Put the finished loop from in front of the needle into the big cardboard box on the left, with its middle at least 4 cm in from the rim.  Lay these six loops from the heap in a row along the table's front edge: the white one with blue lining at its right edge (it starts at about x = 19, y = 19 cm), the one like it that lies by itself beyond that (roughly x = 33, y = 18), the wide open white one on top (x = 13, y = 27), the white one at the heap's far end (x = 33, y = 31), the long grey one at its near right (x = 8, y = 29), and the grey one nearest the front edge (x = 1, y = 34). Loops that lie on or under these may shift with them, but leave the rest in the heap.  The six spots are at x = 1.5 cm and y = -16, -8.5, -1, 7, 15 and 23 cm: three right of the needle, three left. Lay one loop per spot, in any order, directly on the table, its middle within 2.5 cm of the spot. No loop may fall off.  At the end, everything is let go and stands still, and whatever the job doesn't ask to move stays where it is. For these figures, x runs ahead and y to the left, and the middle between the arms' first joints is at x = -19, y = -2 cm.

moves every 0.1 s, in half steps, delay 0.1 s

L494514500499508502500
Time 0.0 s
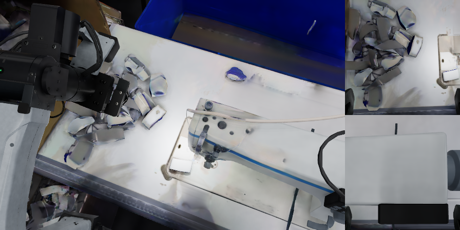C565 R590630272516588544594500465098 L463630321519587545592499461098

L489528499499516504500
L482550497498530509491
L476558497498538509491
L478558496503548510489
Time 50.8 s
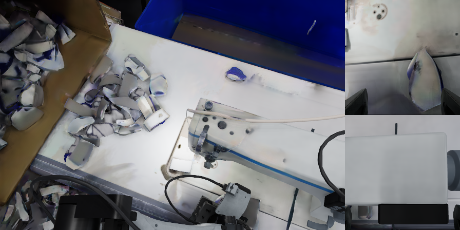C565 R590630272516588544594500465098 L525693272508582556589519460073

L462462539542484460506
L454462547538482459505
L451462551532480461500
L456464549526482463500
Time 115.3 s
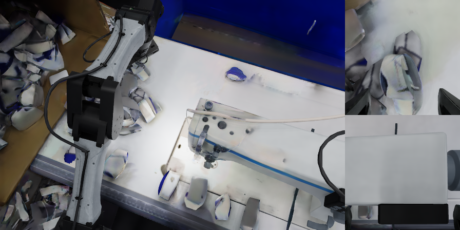C565 R590630272516588544594500465098 L469687383477593530581500559066

L500502494
L500502494
L501502496
hold
L502496499
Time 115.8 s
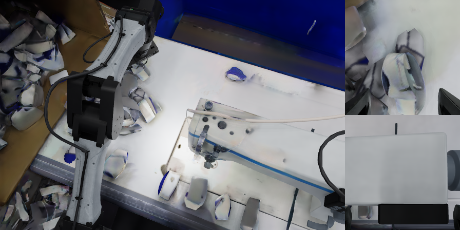C565 R590630272516588544594500465098 L469688382477593529580501559066

L502496499
L502496499
L502496499
L502496499
L502494501
L502492501
L503492503
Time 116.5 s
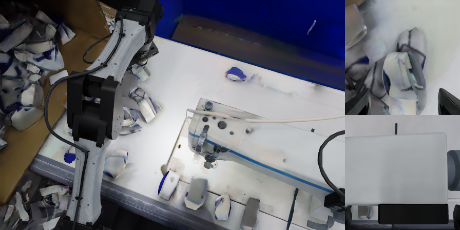C565 R590630272516588544594500465098 L469688382477593528580502559066

L503492503
L497508509
L490524516502498499500
L487536519
L485546519
L489552518
L493554519
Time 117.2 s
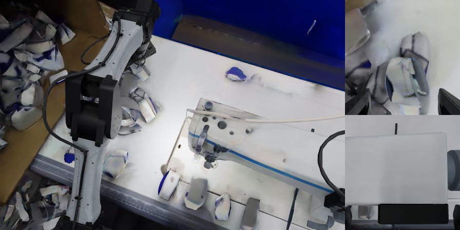C565 R590630272516588544594500465098 L466689383476593529579501561066

L497558518
L496562516
L494566514
L494564514
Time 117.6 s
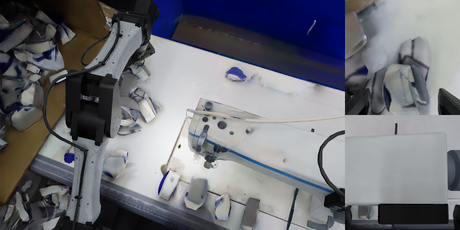C565 R590630272516588544594500465098 L466692384476593530579500561066

L495556512
L499548511
L500542508
L500540508
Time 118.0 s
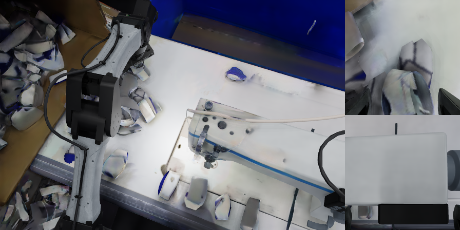C565 R590630272516588544594500465098 L465695385476592530579500562066

L500540506496504499500
L500540506496504499500
L501536504496502499495
L502522501498502499495
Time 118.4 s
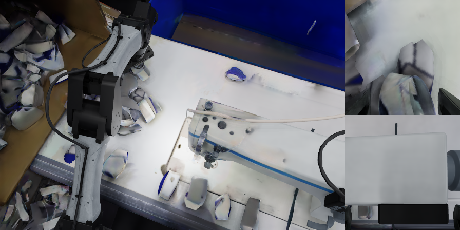C565 R590630272516588544594500465098 L464699386476593529579502561064

L504508501499502498494
L504502499499502498494
L503502497498500499494
L501502496498500501494
